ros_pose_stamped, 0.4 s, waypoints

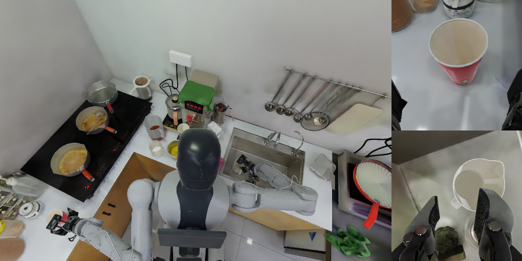R 305 -368 -4, 43 41 -80, 77 -63 9, 40. L -124 743 167, 16 93 -34, 98 -20 -8, 113. Camera -168 8 1314, 50 -1 -86, 3 -100 3
right_pose: {position: {x: 0.3049, y: -0.3678, z: -0.0036}, orientation: {x: -0.851, y: -0.419, z: -0.301, w: 0.094}}
right_gripper: {position: 0.0396}
left_pose: {position: {x: -0.1237, y: 0.7429, z: 0.1668}, orientation: {x: -0.650, y: -0.499, z: -0.423, w: 0.388}}
left_gripper: {position: 0.1133}

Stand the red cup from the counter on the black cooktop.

right_gripper: {position: 0.0405}
left_pose: {position: {x: -0.1057, y: 0.8043, z: 0.1277}, orientation: {x: -0.649, y: -0.502, z: -0.420, w: 0.387}}
left_gripper: {position: 0.1083}
